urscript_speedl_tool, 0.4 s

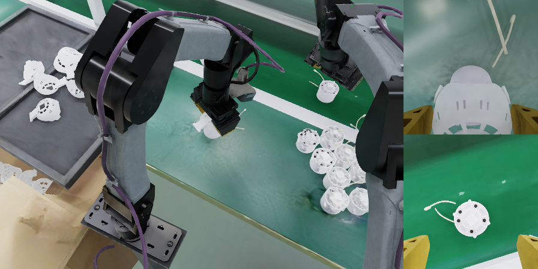R 320 592 563, 37 86 34, 69 -1 -73, 72. L 28 648 463, -2 100 -2, 56 0 -83, 61. Camera 698, 0 84 54, 100 0 0

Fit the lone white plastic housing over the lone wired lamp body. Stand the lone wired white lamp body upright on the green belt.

speedl(in_tool([0.000, 0.000, 0.000, 0.00, 0.00, 0.00]), a=5) # right
rq_move(57) # right
speedl(in_tool([-0.001, -0.001, 0.030, 0.00, 0.00, 0.00]), a=5) # left
rq_move(103) # left
